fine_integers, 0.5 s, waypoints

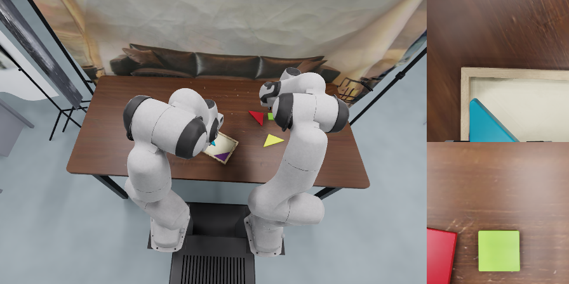R 607 -315 95, 0 0 -100, 4 -100 0, 66. L 379 47 97, -5 -9 -99, 89 -45 -1, 33. Camera -190 37 1125, 48 0 -88, 4 -100 2
60701,-31484,9536,-31377,-620,-5,6578,37896,4665,9741,26301,16204,-1462,3290

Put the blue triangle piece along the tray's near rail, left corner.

62207,-31499,3892,-31416,-516,12,6561,36748,4997,4618,26389,15974,-1395,2999
